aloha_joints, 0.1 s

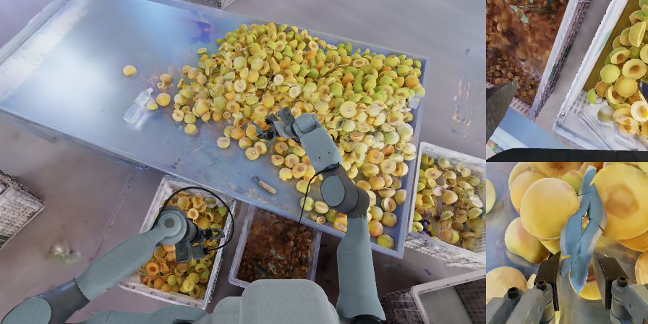R joints -150 -86 66 25 119 -27 -43, 785 6 422, 34 56 -75, 73 -67 -17, 28. L joints 83 14 -49 -134 3 -33 58, 293 201 467, 9 -30 -95, -12 95 -30, 101. Camera 73 59 1528, 46 2 -89, 0 -100 -2
[1.446, 0.240, -0.858, -2.338, 0.061, -0.568, 1.014, 1.00, -2.613, -1.509, 1.150, 0.428, 2.078, -0.470, -0.751, 0.27]

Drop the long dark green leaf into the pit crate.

[1.446, 0.240, -0.858, -2.338, 0.061, -0.568, 1.014, 1.00, -2.614, -1.510, 1.150, 0.425, 2.078, -0.470, -0.754, 0.00]
